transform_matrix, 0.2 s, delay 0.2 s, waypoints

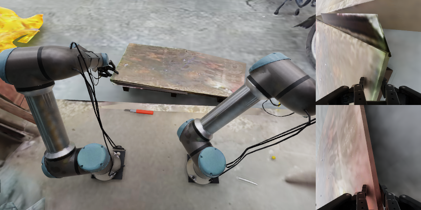R 518 -590 156, 27 63 -73, -65 -43 -62, 31. L 602 298 209, -2 -67 -74, -38 69 -61, 36. Camera -133 -18 1133, 48 1 -88, 3 -100 1
right matrix: 0.705 -0.653 0.275 0.518 -0.646 -0.433 0.628 -0.590 -0.291 -0.621 -0.728 0.156; gripper: 0.031
left matrix: -0.926 -0.377 -0.022 0.602 -0.266 0.693 -0.670 0.298 0.268 -0.615 -0.742 0.209; gripper: 0.036

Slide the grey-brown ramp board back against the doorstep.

right matrix: 0.729 -0.639 0.244 0.514 -0.614 -0.454 0.646 -0.578 -0.302 -0.621 -0.723 0.154; gripper: 0.000
left matrix: -0.915 -0.404 0.002 0.568 -0.299 0.673 -0.677 0.308 0.272 -0.620 -0.736 0.209; gripper: 0.000
